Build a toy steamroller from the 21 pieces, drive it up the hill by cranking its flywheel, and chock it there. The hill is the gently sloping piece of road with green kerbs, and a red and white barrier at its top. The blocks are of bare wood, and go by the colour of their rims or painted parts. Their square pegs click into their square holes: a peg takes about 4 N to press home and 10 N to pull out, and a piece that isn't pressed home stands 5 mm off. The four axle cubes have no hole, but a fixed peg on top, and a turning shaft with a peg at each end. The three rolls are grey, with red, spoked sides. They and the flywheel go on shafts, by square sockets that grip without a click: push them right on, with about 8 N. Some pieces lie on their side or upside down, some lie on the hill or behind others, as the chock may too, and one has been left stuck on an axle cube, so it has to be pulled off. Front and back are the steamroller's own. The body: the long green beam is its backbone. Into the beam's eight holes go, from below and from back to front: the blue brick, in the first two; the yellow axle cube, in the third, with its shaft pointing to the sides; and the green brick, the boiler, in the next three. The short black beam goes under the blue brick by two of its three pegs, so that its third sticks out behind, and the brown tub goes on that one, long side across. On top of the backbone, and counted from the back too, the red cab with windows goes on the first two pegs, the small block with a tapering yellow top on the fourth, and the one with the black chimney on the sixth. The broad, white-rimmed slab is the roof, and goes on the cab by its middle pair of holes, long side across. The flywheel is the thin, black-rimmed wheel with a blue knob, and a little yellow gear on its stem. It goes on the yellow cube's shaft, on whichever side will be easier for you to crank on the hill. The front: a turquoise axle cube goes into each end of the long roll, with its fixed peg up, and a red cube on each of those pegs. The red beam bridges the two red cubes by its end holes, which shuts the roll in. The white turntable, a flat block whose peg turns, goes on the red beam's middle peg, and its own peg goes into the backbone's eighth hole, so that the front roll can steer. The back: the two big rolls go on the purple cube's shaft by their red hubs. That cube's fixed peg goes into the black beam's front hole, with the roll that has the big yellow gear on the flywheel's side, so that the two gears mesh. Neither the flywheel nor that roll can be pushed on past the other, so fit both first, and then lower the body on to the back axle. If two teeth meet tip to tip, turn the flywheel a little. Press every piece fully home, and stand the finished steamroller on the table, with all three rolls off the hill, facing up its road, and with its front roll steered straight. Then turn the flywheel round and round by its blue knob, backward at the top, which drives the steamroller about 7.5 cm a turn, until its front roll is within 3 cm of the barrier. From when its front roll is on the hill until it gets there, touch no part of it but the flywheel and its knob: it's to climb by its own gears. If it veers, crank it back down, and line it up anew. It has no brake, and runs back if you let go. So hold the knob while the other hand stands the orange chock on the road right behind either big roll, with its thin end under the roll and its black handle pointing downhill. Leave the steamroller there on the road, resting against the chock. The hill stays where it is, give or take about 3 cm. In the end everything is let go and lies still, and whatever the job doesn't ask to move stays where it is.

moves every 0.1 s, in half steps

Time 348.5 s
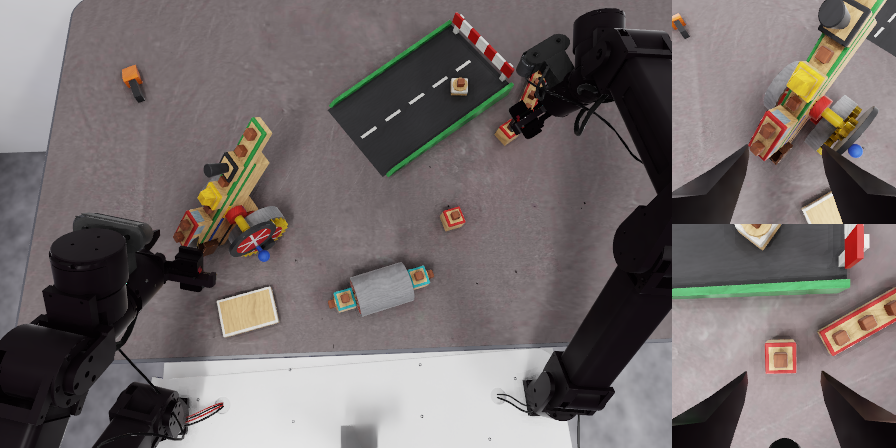C573 R585673357485596523582499557056 L445644292512573567598500482056

R498538501
R497518503
R496508502
R496508500
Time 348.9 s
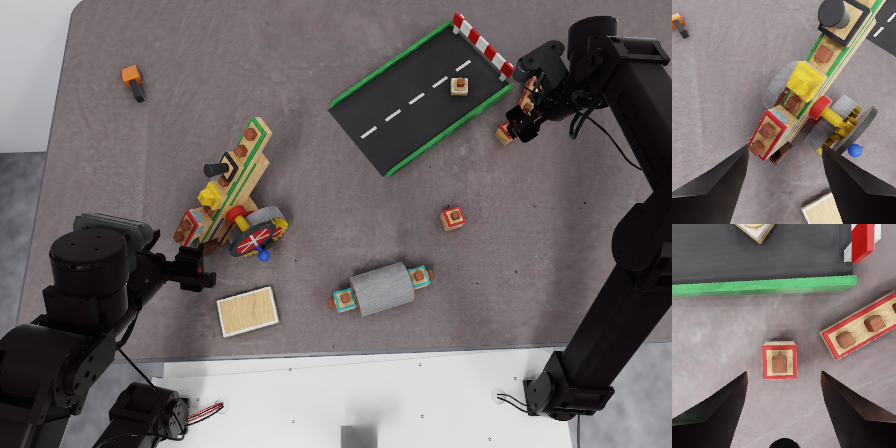C573 R585676357485596523582499557056 L445644292512573567598500482056

R497508499
R497508499
R496504500
hold
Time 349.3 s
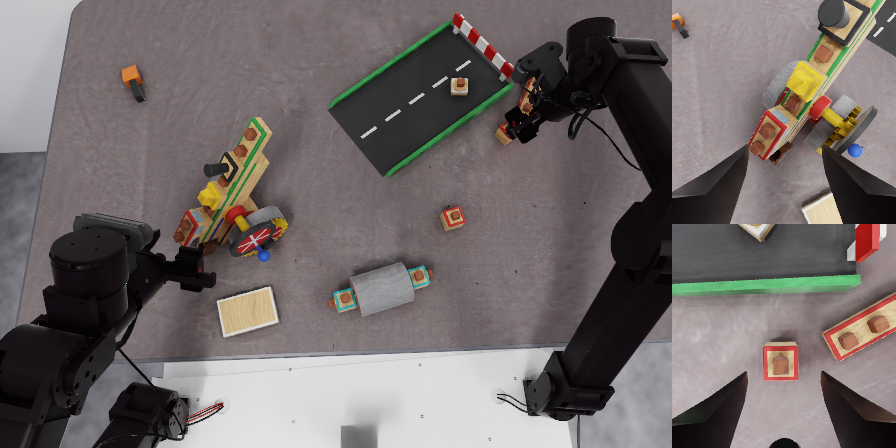C573 R585676357485596523582500557056 L445644292512573567598500482056

hold
hold
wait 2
R498520501499500498500
R496534502
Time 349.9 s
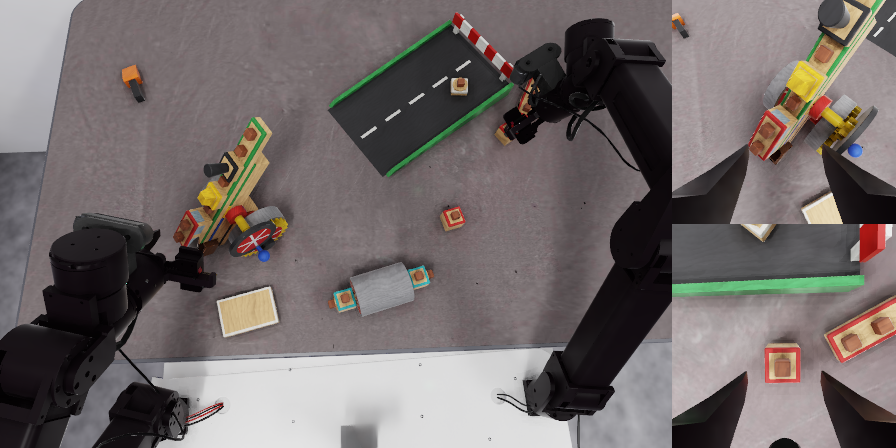C573 R584677357484596522582500558056 L445644292512573567598500482056

R497538503
R500528506
R504520509
R503518507
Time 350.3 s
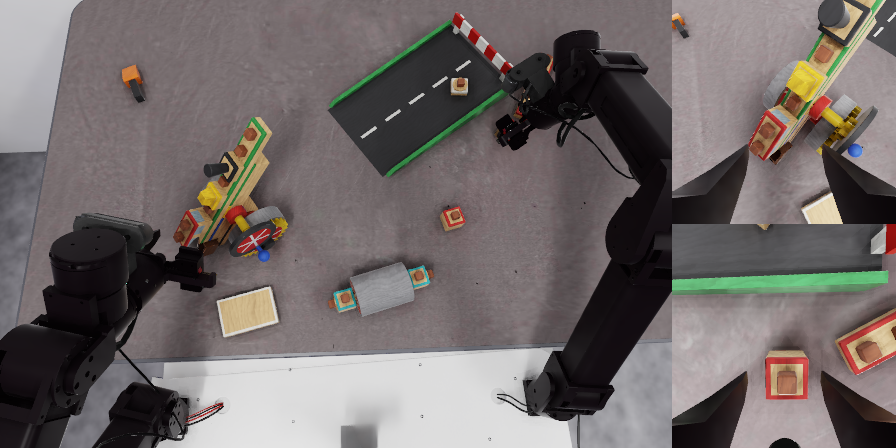C573 R583684357484596521581500558056 L445644292512573567598500482056

R502516506
R502516506
R504510505
R504512505
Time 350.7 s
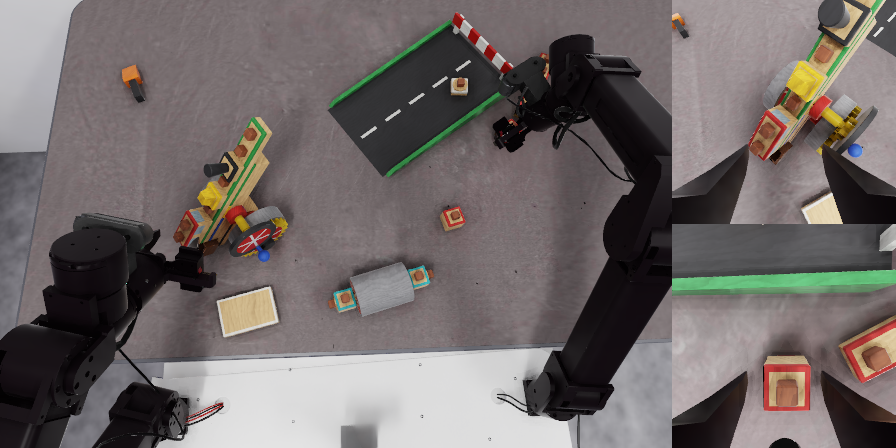C573 R583686358484596522581500559056 L445644292512573567598500482056

R504512505
R503510503
R503504501
R503502503500502496460
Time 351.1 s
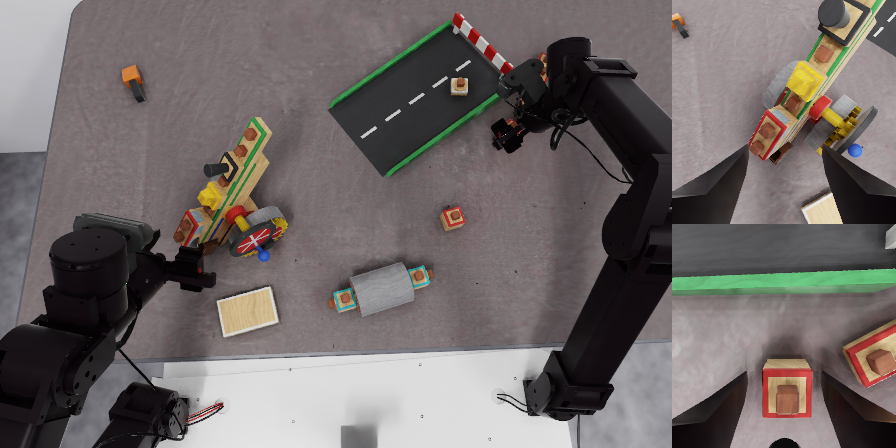C573 R583688358484596522581500559050 L445644292512573567598500482056

R505500502500502496460
R505500502501502497460
R506500500499502498470
R504500500499502498470
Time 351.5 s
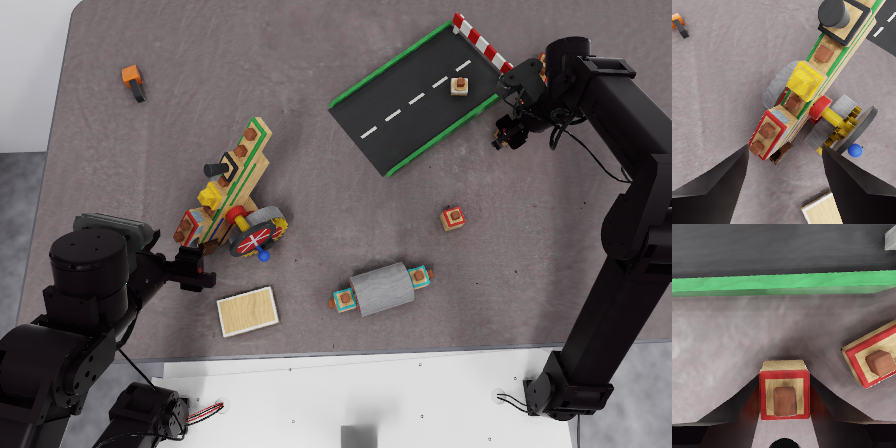C573 R583688358485596522581500558031 L445644292512573567598500482056

R504500500499500498470
hold
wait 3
R501470502
R501438502
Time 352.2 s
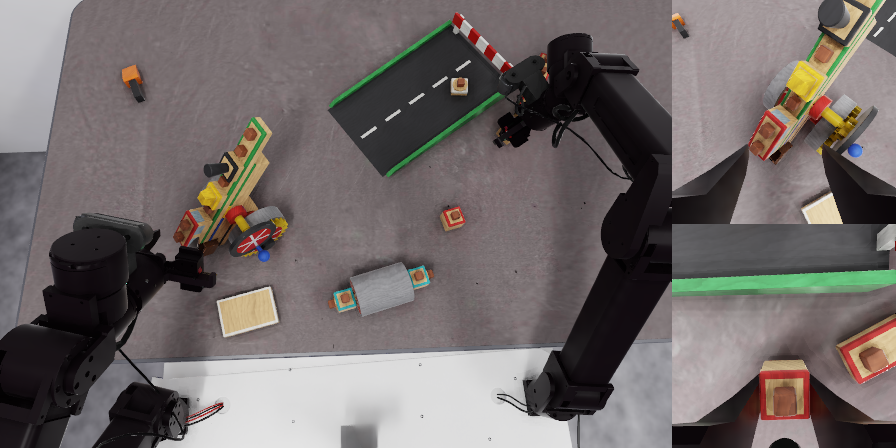C573 R583685358486597521582500558031 L445644292512573567598500482056

R462430496500504500490
R424436483497506499490
R388458474496508500490
R377476468496510500490
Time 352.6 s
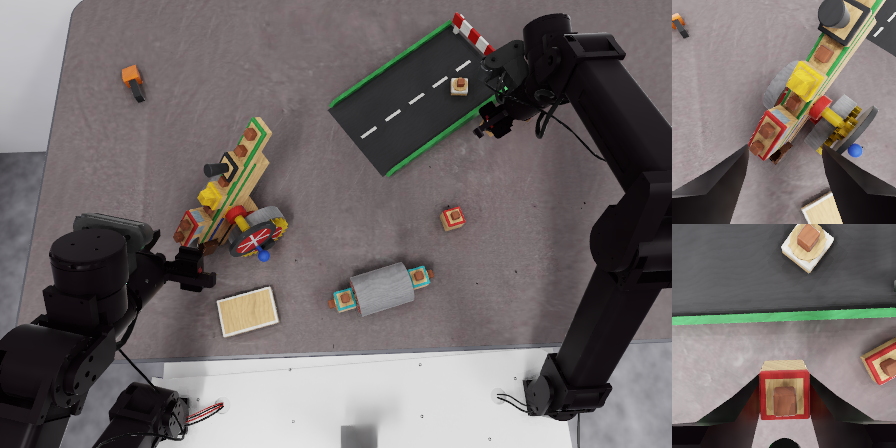C573 R569676356487597520583500556031 L445644292512573567598500482056

R385486462496514500490
R390490458497516499490
R393490455500516500490
R394492452502516499490
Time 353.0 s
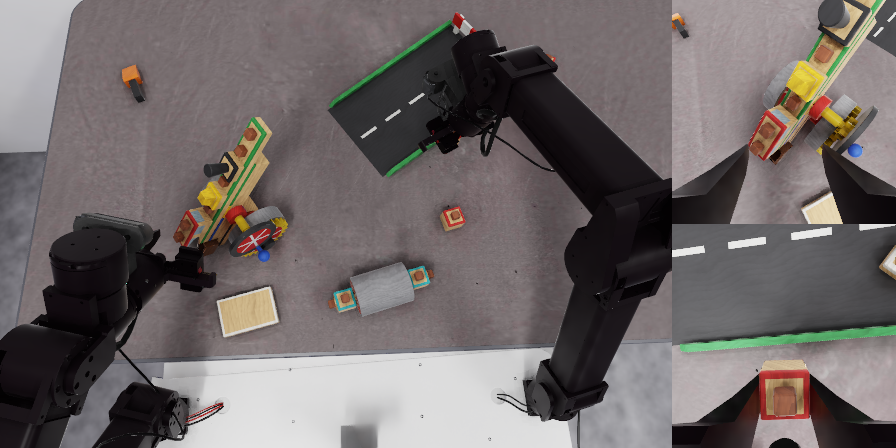C573 R547676347489598517586500551031 L445644292512573567598500482056

R395492448504516500490
R397494443504516500490
R402492438504516500490
R405492435507516501490
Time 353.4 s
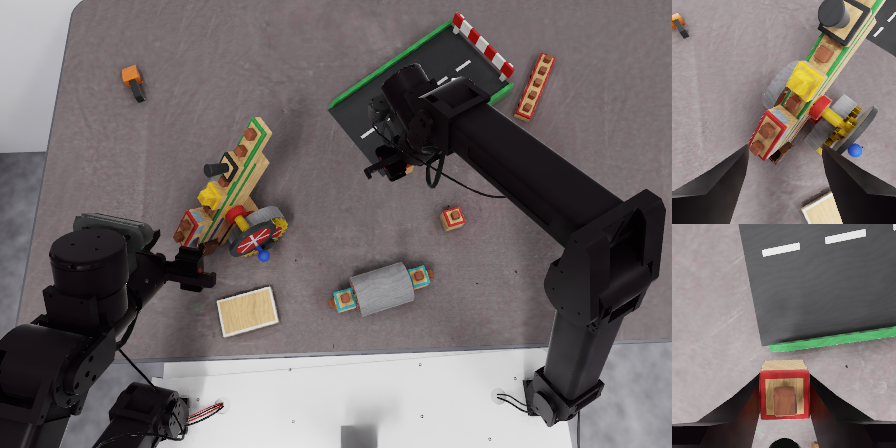C573 R527676334491598517589500545031 L445644292512573567598500482056

R413492430507518501490
R415492424510518503490
R420494420510518504490
R424494419510518504490
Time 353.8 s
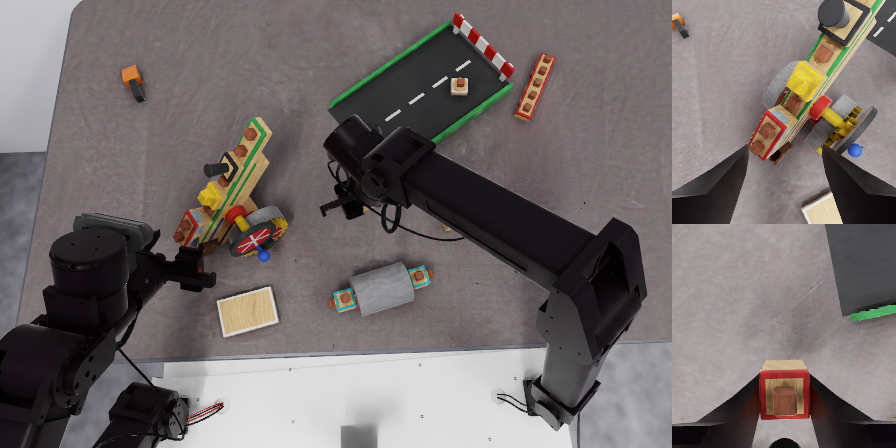C573 R510677317492598521592499538031 L445644292512573567598500482056

R436506427509516505490
R448518435509514505490
R474530467508512503490
R490534496508508503490
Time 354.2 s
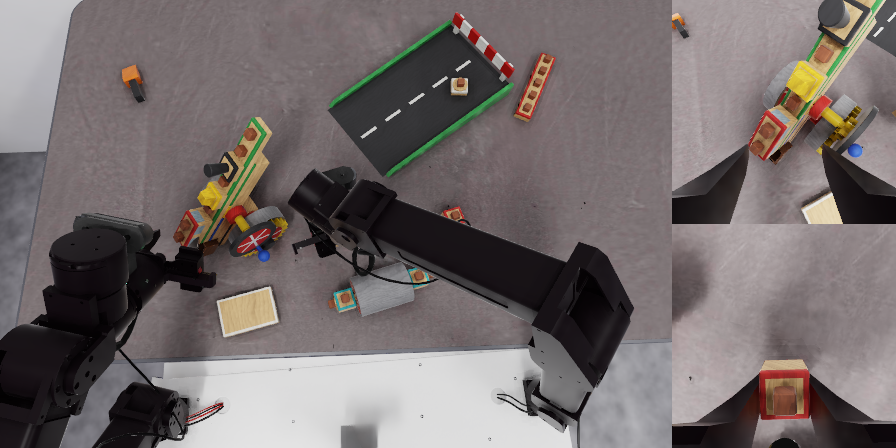C573 R502682305492597523594500533031 L445644292512573567598500482056

R501526513508506503490
R501520513507502501490
R499510509
R499506509
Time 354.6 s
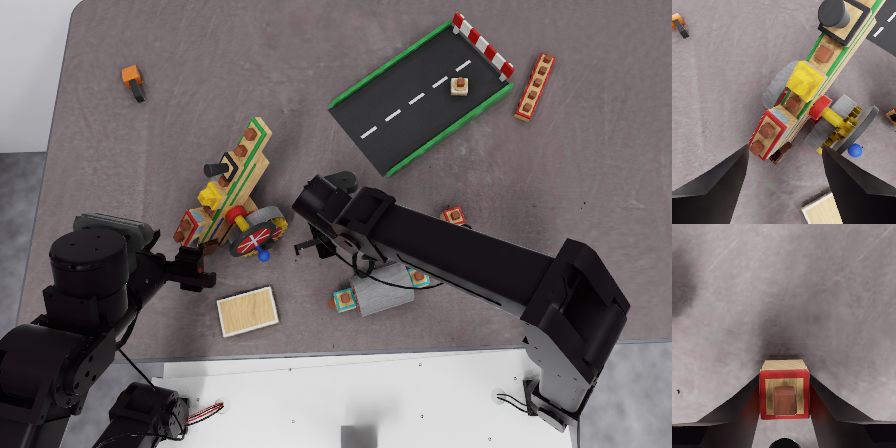C573 R502686305491597524595501532031 L445644292512573567598500482056

R501504508
R501502508
R500500506
R500498506
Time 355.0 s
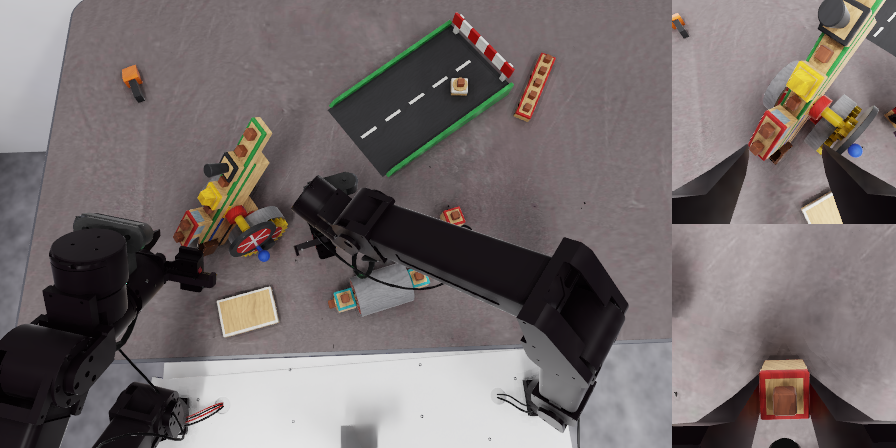C573 R502687306491597524595501532031 L445644292512573567598500482056

R503498507
R501498508
R503498507
R502498504
R501498502
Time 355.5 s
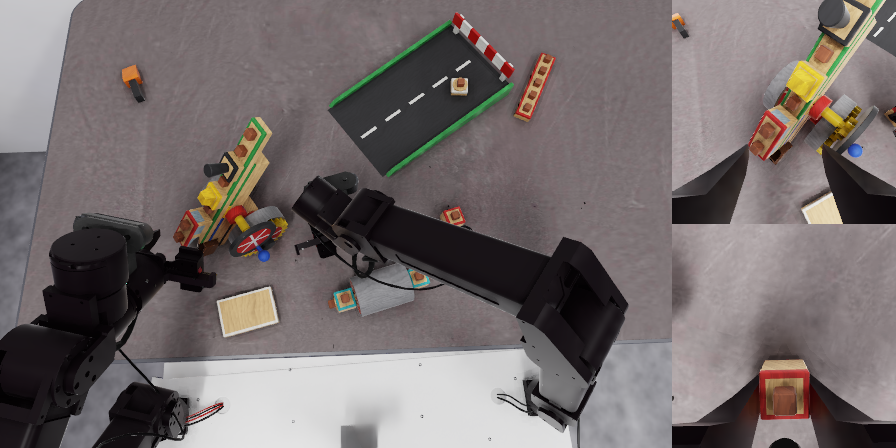C573 R502687306491596526595500532031 L445644292512573567598500482056

hold
hold
hold
R498498501500500500514
R498498501500500500514
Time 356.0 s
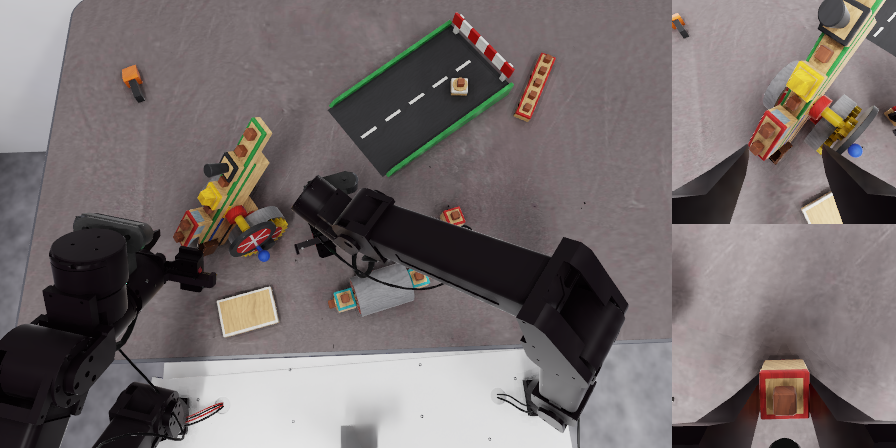C573 R502687307491596526595500532037 L445644292512573567598500482056

R500500500500500500512
hold
hold
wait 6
R502466495
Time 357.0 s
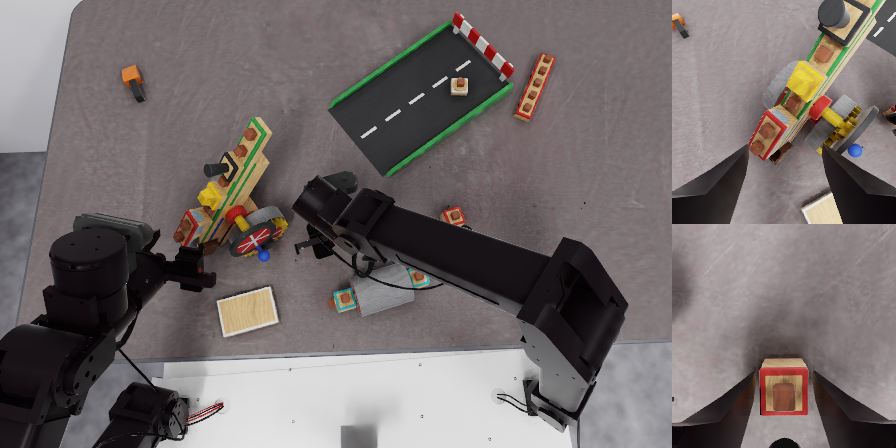C573 R502686306491596526595500532044 L445644292512573567598500482056

R503432490
R516424519504482494500
R530438548507464486500
R548468569509450479500
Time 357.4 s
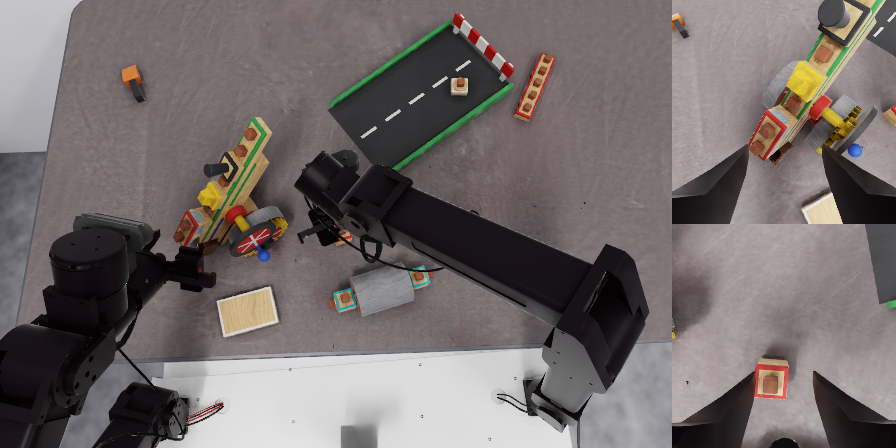C573 R505674312491595528590496544044 L445644292512573567598500482056

R549482577510446477500
R546494576509442475500
R546500576509442475500
R552502574507442475500
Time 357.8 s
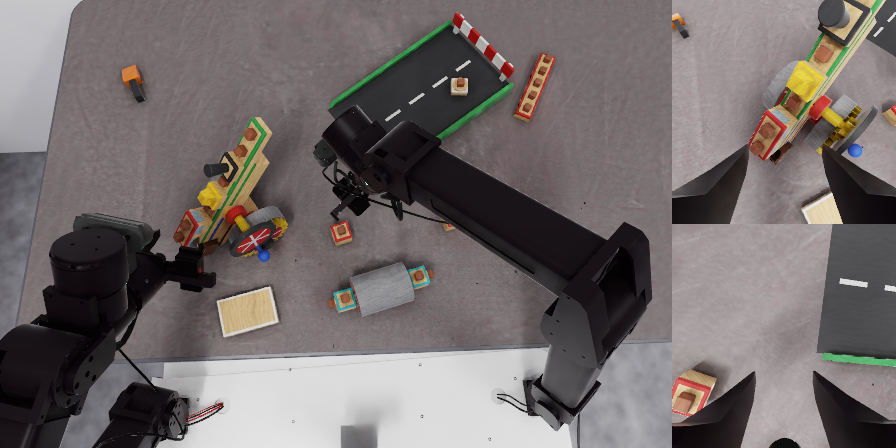C573 R514671327494595532568480570044 L445644292512573567598500482056

R554500575507444475500
R556498574507444475500
R555500573507444475500
R558500569507444474500
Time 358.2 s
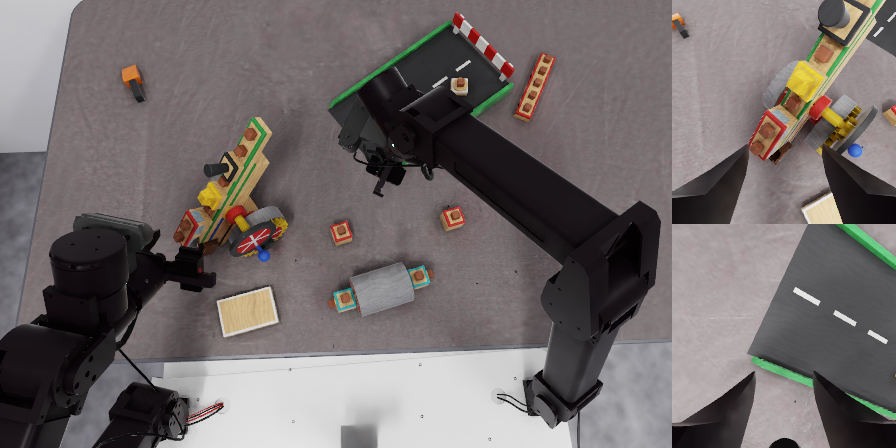C573 R526671341498593536538467587044 L445644292512573567598500482056

R562500568505444474500
R567500564504446472500
R568502561504446472500
R569502558502446473500
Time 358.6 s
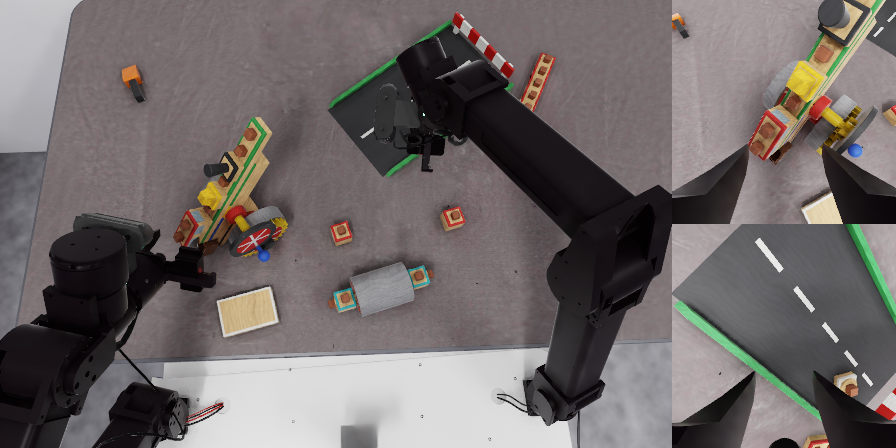C573 R540670354504592540502460592044 L445644292512573567598500482056

R570502556499448472500
R575502552499448472500
R575504547499448470500
R579504546497448471500
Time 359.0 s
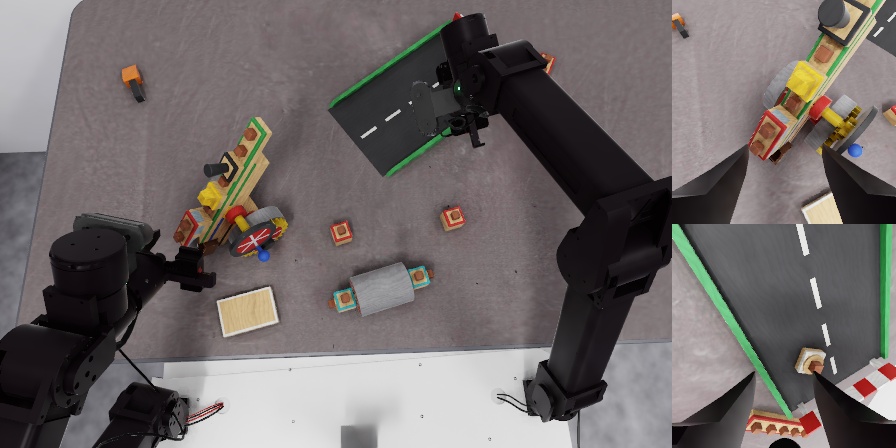C573 R555669364509590542467463587044 L445644292512573567598500482056

R581502545497450471500
R585504539494450470500
R583504535494450470500
R586506530492450469500
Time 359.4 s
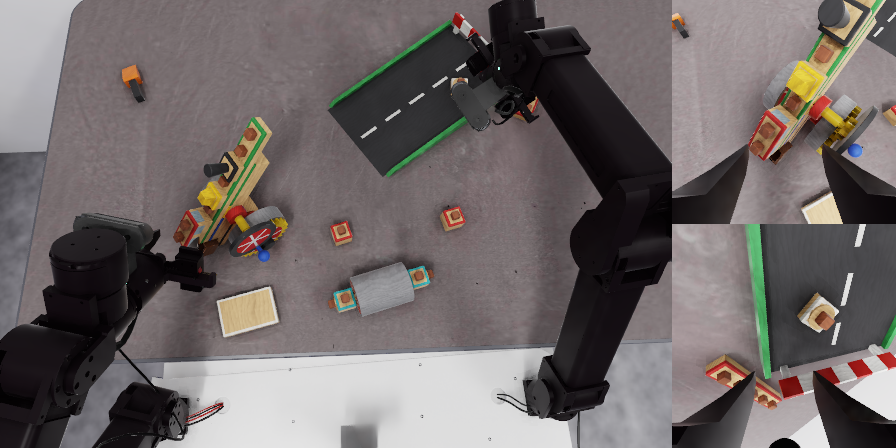C573 R571668371514589544441472576044 L445644292512573567598500482056

R587504529492450469500
R590506524492452469500
R591510521490452470500
R580526522489458472500
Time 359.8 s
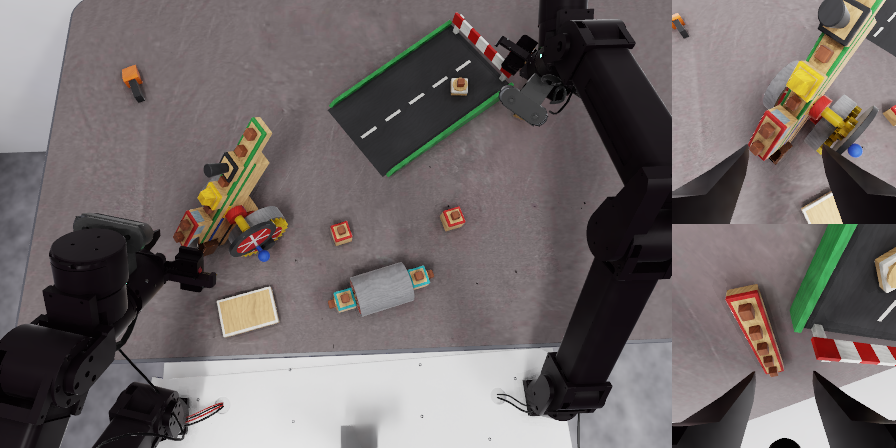C573 R592668377521587545417491555044 L445644292512573567598500482056

R568542520490464476500
R535556516493476488500
R510560513495488498500
R497540508497494503500
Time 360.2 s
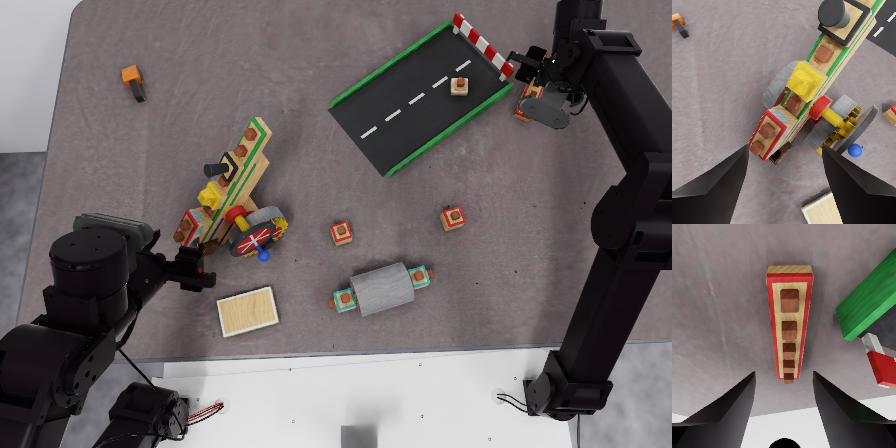C573 R600676379523586544411501545044 L445644292512573567598500482056

R493522503
R490508502
R492508501
R493512499
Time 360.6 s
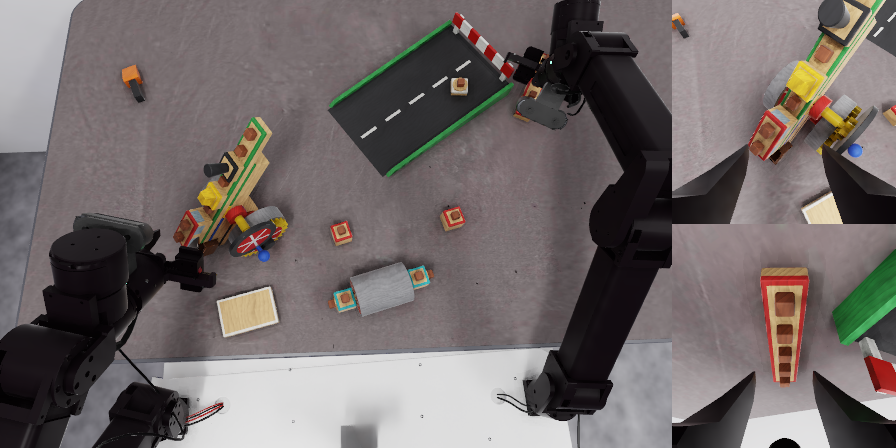C573 R599677380522586545410500544044 L445644292512573567598500482056

R492512497
R495510498
R497506499
hold
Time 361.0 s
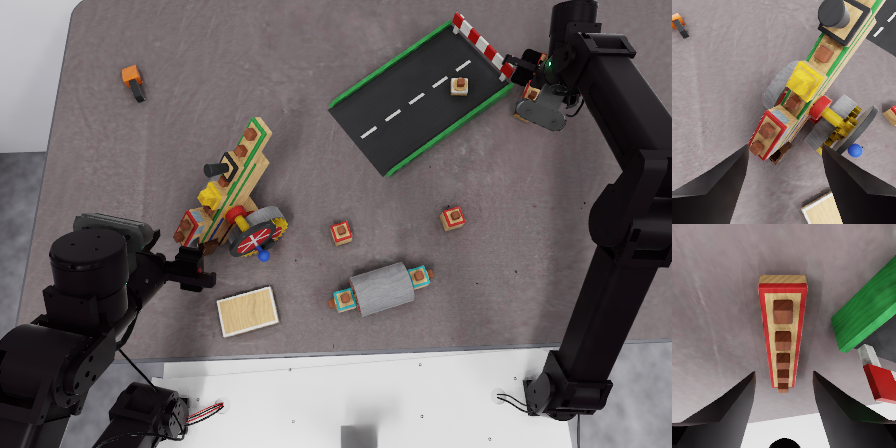C573 R598678380521587544410500544044 L445644292512573567598500482056

hold
hold
R502518504
R505532507
R506536509497500499500
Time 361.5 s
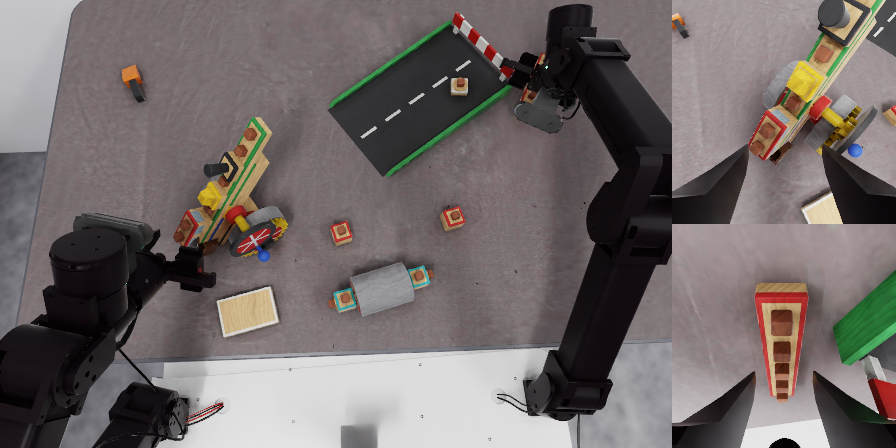C573 R599682380521588544410500543044 L445644292512573567598500482056

R506528510
R506518510
R506516509
R505514507
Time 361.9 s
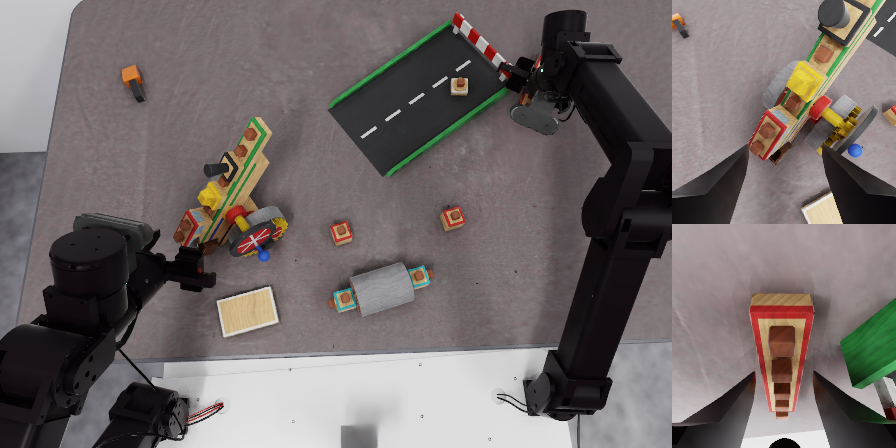C573 R599686382521588543410500543044 L445644292512573567598500482056

R505512507
R504508505
R504508505
R504510505
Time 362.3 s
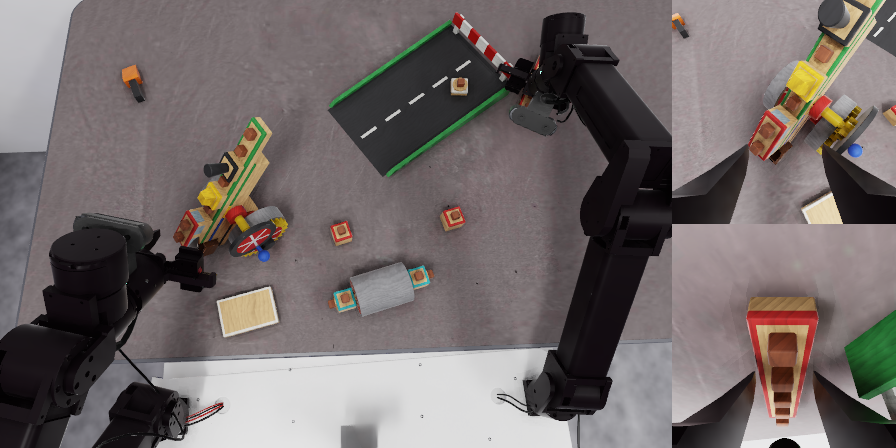C573 R600688382521588543410500543044 L445644292512573567598500482056

R504510505
R503504503
R501504502502500499460
R501504502502500499460
